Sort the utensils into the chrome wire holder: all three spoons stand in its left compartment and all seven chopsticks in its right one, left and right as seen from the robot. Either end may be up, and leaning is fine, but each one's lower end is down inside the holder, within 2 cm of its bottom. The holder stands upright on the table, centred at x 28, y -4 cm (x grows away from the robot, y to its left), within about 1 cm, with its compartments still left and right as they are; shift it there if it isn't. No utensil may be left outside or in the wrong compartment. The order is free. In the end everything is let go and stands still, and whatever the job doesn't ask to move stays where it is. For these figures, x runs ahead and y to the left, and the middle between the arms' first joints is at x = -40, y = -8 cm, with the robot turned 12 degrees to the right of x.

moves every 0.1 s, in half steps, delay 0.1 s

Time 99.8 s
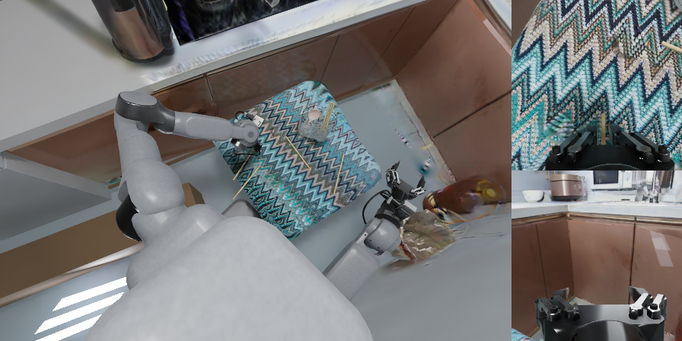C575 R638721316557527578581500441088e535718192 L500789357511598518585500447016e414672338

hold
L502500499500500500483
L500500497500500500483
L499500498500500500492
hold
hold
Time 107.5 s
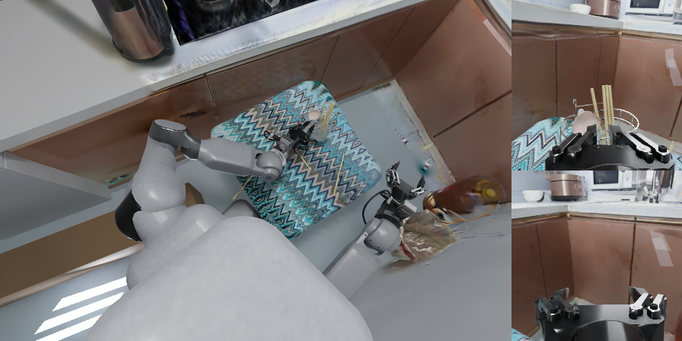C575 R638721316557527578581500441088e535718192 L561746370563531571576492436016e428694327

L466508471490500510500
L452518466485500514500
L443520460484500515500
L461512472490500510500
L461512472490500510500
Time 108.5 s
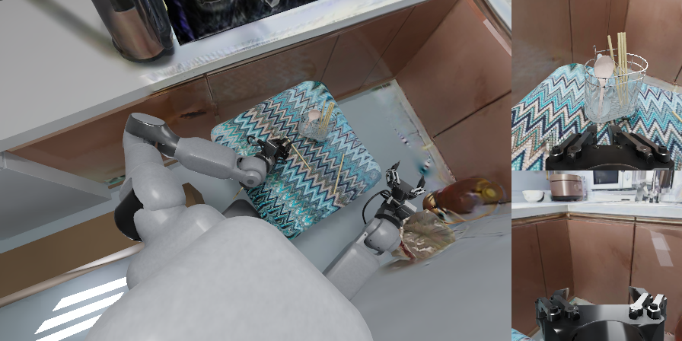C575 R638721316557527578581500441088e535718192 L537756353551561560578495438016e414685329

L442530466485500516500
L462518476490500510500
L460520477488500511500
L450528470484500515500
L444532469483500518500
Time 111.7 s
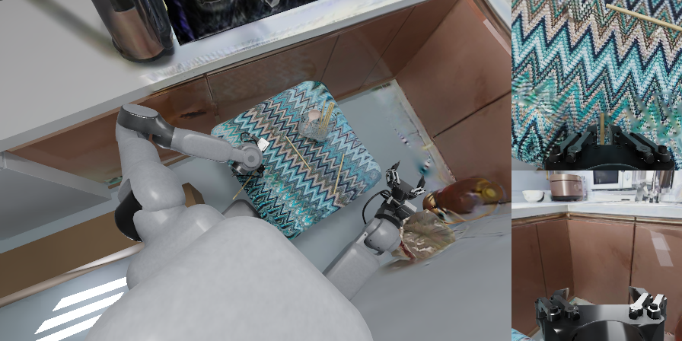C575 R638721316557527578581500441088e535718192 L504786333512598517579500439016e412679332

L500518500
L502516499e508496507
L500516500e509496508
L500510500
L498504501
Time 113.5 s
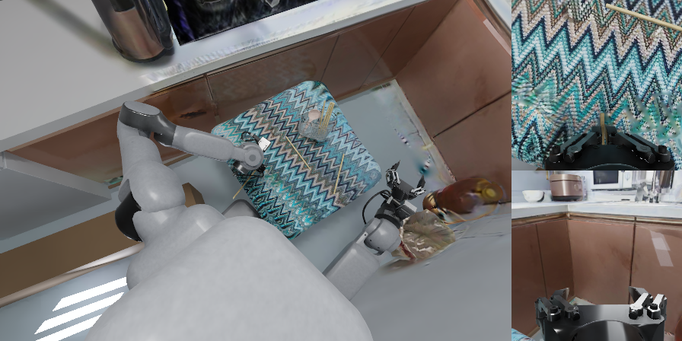C575 R638721316557527578581500441088e535718192 L507780335515597519580500439005e413677334

L555404534524502475496
L565406536525502474496
L570410543525500474496
L572414543524500475496e512490513
L574418549523500478496e521494514
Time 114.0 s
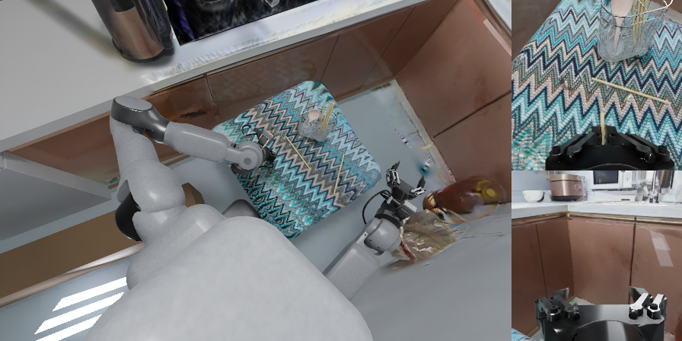C575 R638721316557527578581500441088e535718192 L522759345534586538579496439005e411673335

L576422548523502478496
L579426549522500476496
L580428550520500477496
L581428555522500479496
L580428557523500478496
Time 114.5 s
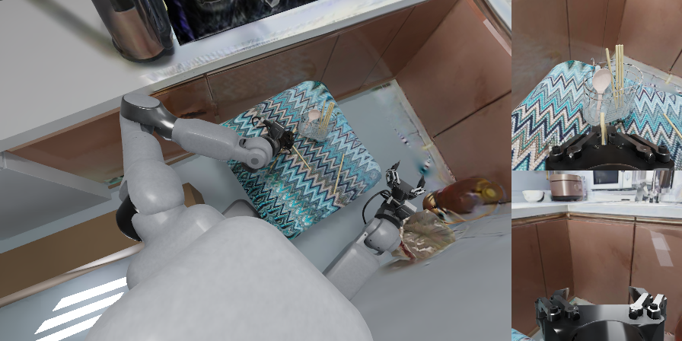C575 R638721316557527578581500441088e535718192 L544738359551565556577493437005e419675338

L581430555522500476496
L579434556523498478496
L580434557525498476496
L579434556524500475496e549510508
L574438555525500474496e548508507
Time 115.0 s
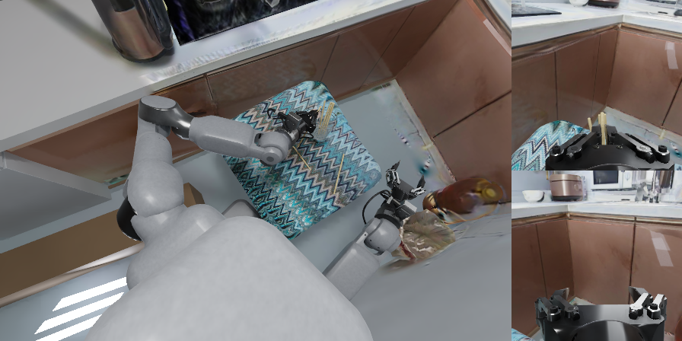C575 R638721316557527578581500441088e535718192 L565719373563538567575489435005e429680339

L574438555528500474496
L562450546526498475496
L551454542528498474496
L536468528523500478496
L521480522520498483496
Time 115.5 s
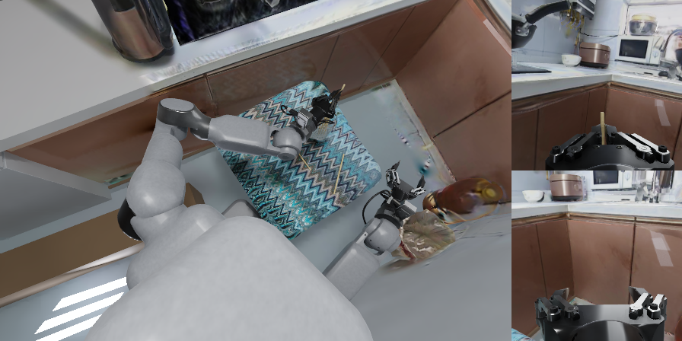C575 R638721316557527578581500441088e535718192 L581704384569504573572487432005e440684339

L508492511511498492496
L501506502
hold
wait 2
L499514498
L500528497
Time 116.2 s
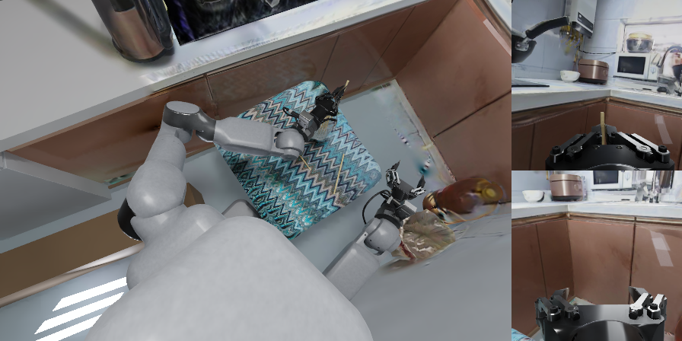C575 R638721316557527578581500441088e535718192 L582703385568497573572488432005e443686338

L501556494
L502570493
L501580494
L499554498
L498554497
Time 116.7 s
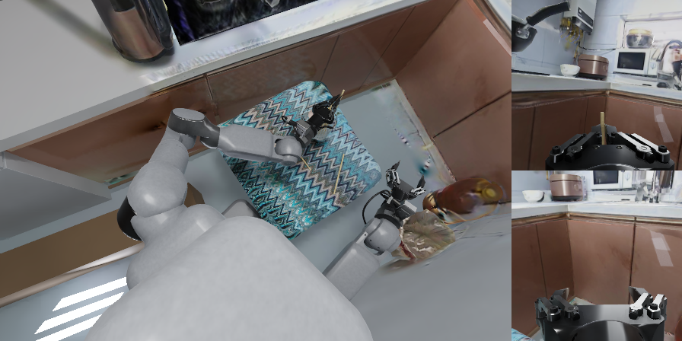C575 R638721316557527578581500441088e535718192 L582718384568498573572488432005e445691334

L501562494
L501576492
L500554497
L498542501
L499538498e504526472
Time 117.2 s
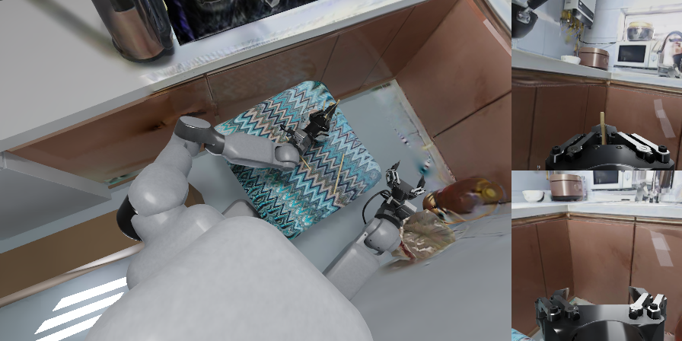C575 R638721316557527578581500441088e535718192 L582731383568497573572488432005e448695329

L499540496e502528469
L497534500
L497524502
L498518501
L500516500
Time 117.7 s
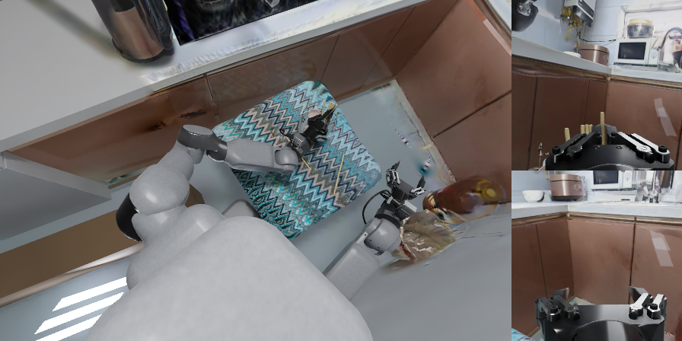C575 R638721316557527578581500441088e535718192 L582739382568498573572488432005e450700325

L502514499e500518477
L502516499e498520474
L496520501
L497510502
hold
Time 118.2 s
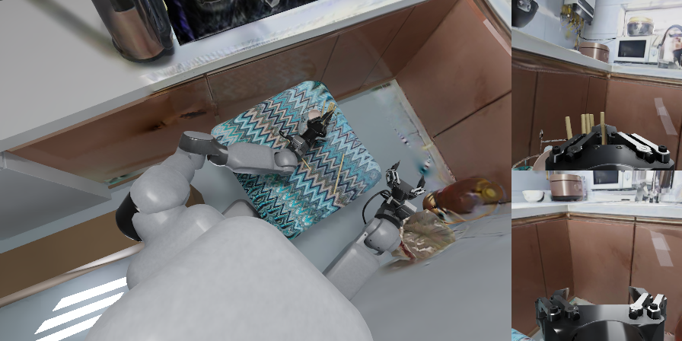C575 R638721316557527578581500441088e535718192 L582742382568498573572488432005e450702321

hold
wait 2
L500500500500500500514
L500500500500500500513
L500500500500500500510
hold
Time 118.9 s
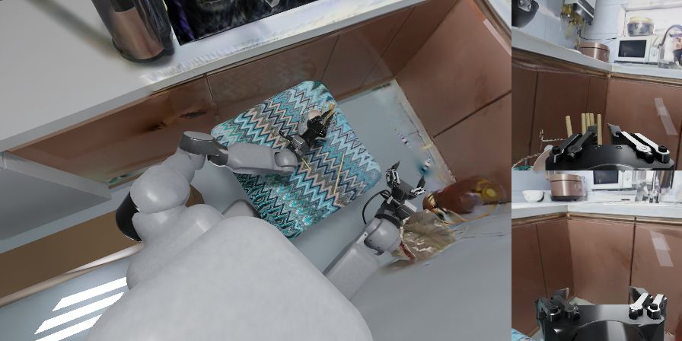C575 R638721316557527578581500441088e535718192 L582742382568498573572488432016e450702321

hold
hold
hold
L494500492500508507500
L488498484502514513500
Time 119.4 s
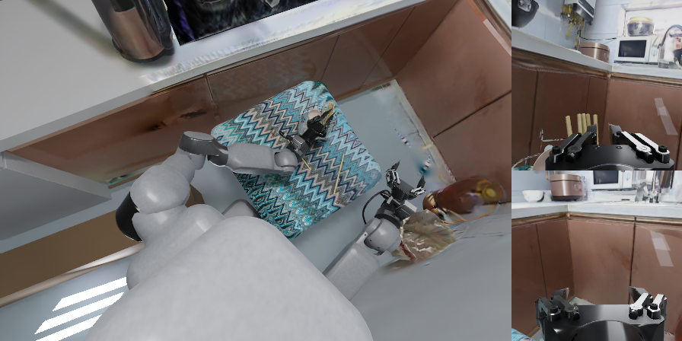C575 R638721316557527578581500441088e535718192 L583742381570499571571489430016e447701323

L479498478503520520500
L479500466504526525500
L476498465504526525500
L480500463504526525500
L483502460504528525500
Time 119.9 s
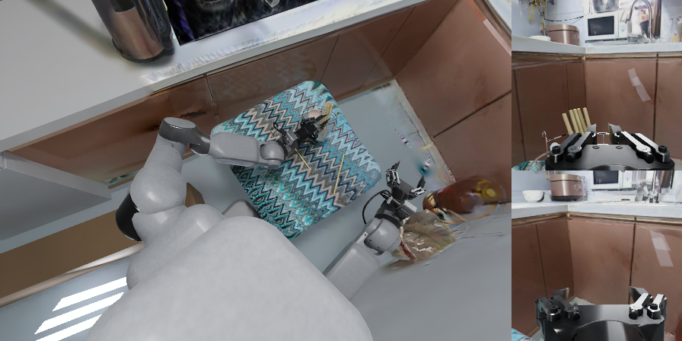C575 R638721316557527578581500441088e535718192 L577744374582514555555506417016e434692331

L481508462505528526500
L481510464505526526500
L483512460505526526500
L484514462504528525500
L484518462505528526500
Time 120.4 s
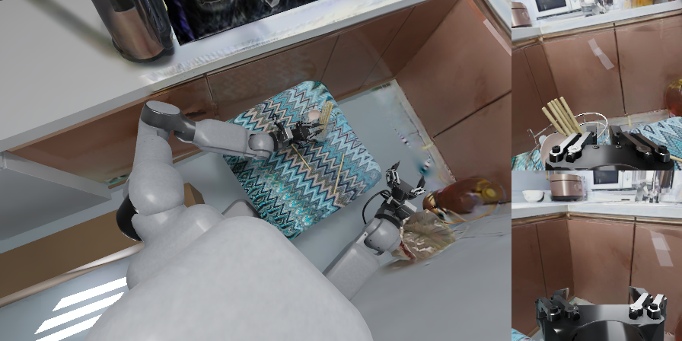C575 R638721316557527578581500441088e535718192 L572748363588534534529520406016e426681338

L483520468506526525500
L488520464504526525500
L488524467505526526500
L489522466506526525500
L488526467505526526500
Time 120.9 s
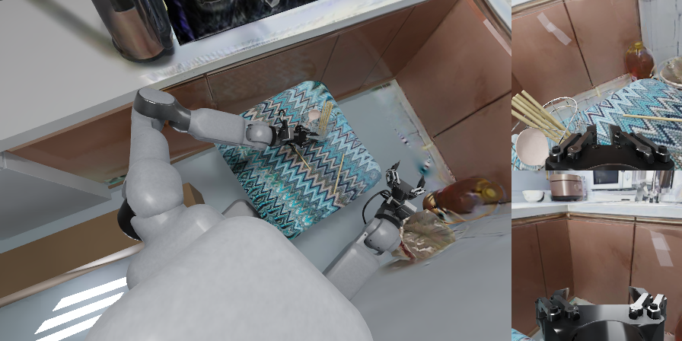C575 R638721316557527578581500441088e535718192 L568755354583554515499527404016e426673342

L489528468505526526500
L492528473506526525500
L492530473505526526500
L494530475505526526500
L494530479506526525500
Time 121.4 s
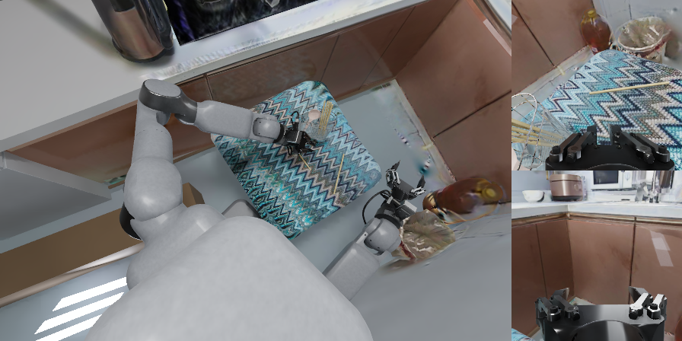C575 R638721316557527578581500441088e535718192 L565764345569573498468527409016e433669346

L494532479505526526500
L494532479505526526500
L496530485506526525500
L496532485506526528500
L497530490506526528500
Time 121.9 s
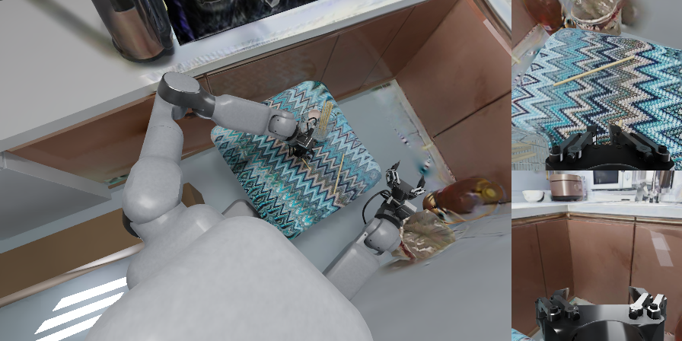C575 R638721316557527578581500441088e535718192 L563772339549586487444520420016e445666349

L500526493505524524500
L500518503505514514500
L498516504505512514500
L494518499503516518500
L503514498504516515500
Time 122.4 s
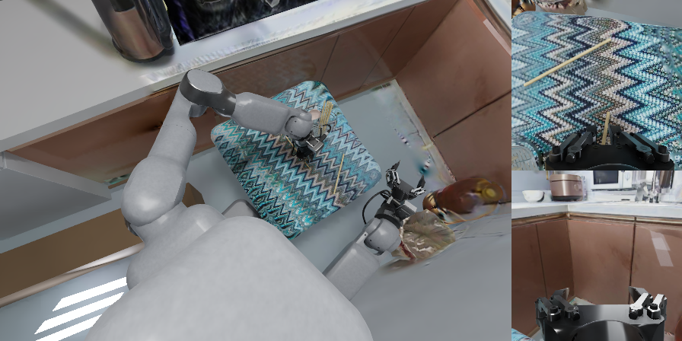C575 R638721316557527578581500441088e535718192 L562778336528594482426509434016e461663350

L501510504504508509500
L499510506503508510500
L497514502504514515500
L502514503504516515500
L501510504501512512500
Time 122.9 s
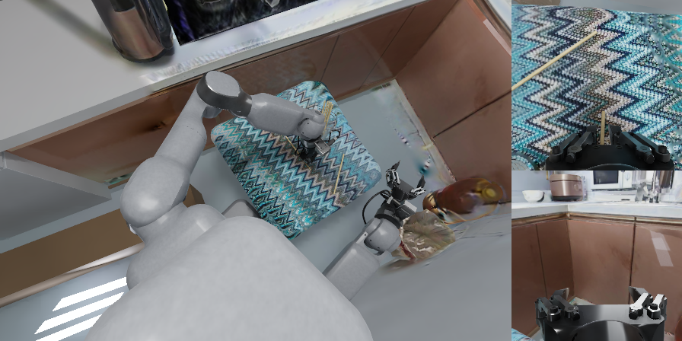C575 R638721316557527578581500441088e535718192 L562781335516597482419503442016e471662348

L499506508502504506500
L499502508
L498500504
hold
hold
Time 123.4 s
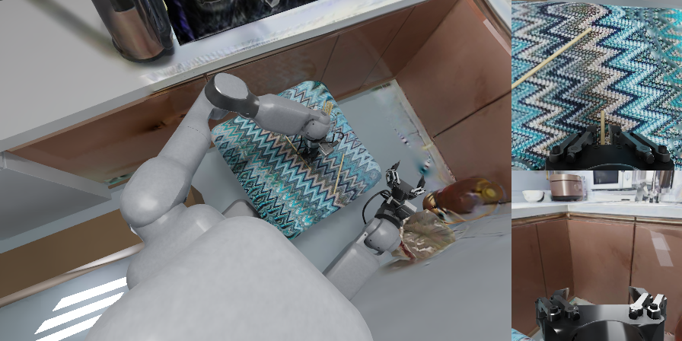C575 R638721316557527578581500441088e535718192 L562782336512598482417500445016e476662346

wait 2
L500512500
L500522497
L499526496
L498520497
L499516498
L499516498
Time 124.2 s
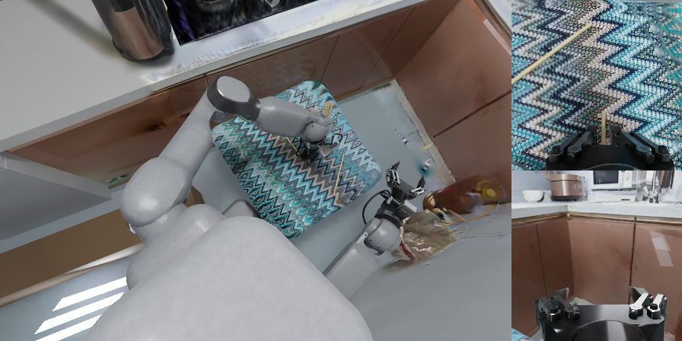C575 R638721316557527578581500441088e535718192 L562786336512598482417500445016e477664345

L499518496
L499518496
L499512498
L499506498
hold
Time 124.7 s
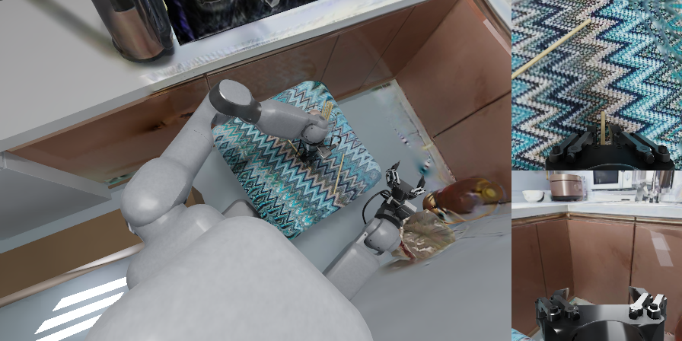C575 R638721316557527578581500441088e535718192 L562789335512598482417500445016e478666344

hold
hold
L499502498500500500483
L500500500500500500483
L500500500500500500492
hold
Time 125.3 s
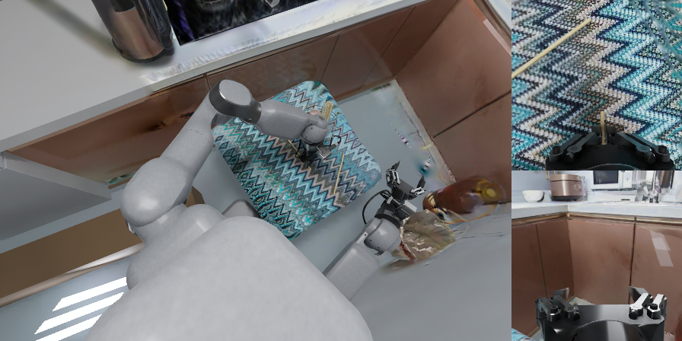C575 R638721316557527578581500441088e535718192 L562789335512598482417500445005e477665345

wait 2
L500470500499498498496
L501442502
L508412507491484492496
L511398504482472486496
L508400517481468484496
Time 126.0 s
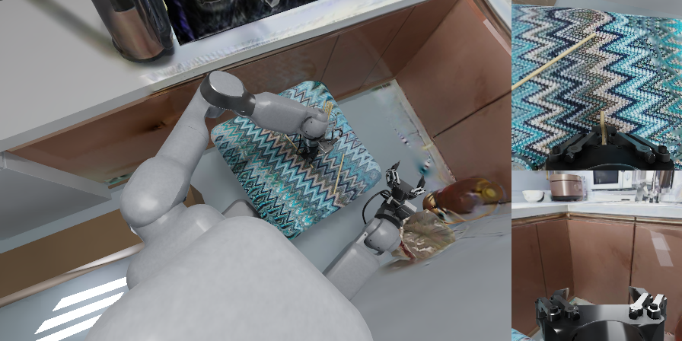C575 R638721316557527578581500441088e535718192 L562775336518596478424499436005e469660349

L510402517482468483496
L513408518484468482496
L513414520486468481496
L512420523486468481496
L509424526486470481496
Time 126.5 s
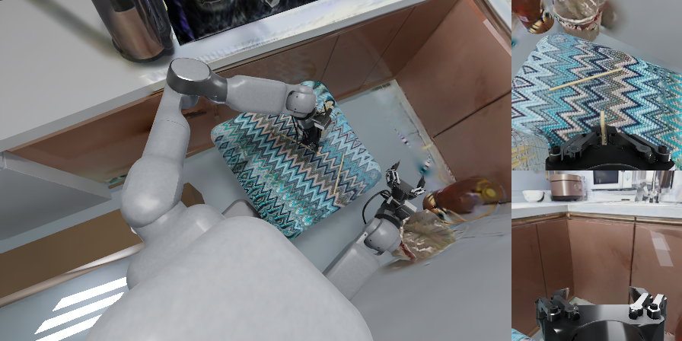C575 R638721316557527578581500441088e535718192 L565752342541587473446499416005e450656353

L512430529487470480496e440484503
L511434532487468480496e443482500
L511438534490470480496
L512440536492468479496
L514446535490468477496
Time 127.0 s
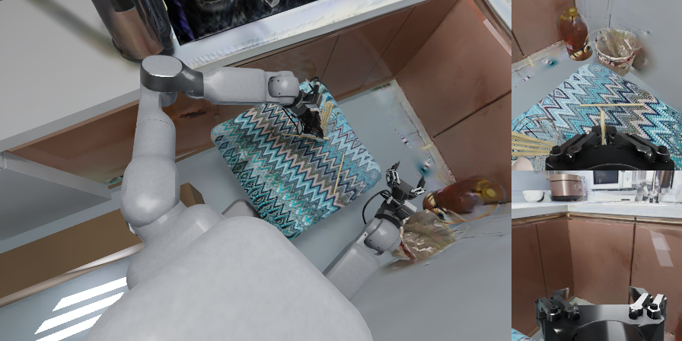C575 R638721316557527578581500441088e535718192 L569736351563575481473498404005e436654352

L512450533492470476496
L510454537493470478496e461494492
L512456536493470478496e467494492
L512460539498470477496
L512464536498470477496
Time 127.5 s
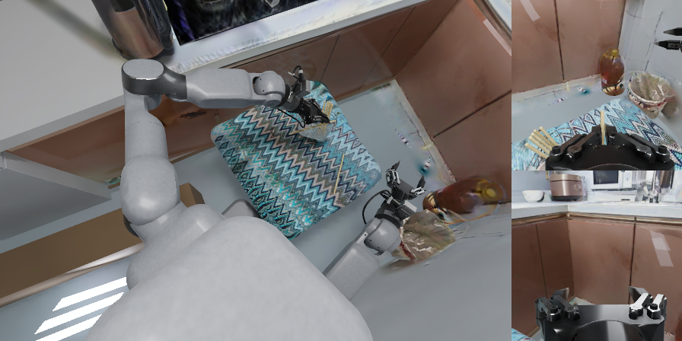C575 R638721316557527578581500441088e535718192 L573723362581558498501496400005e426655350

L511468534498470477496
L512468536499470478496
L511472534500470477496
L512470533502470476496
L510476527503470478496
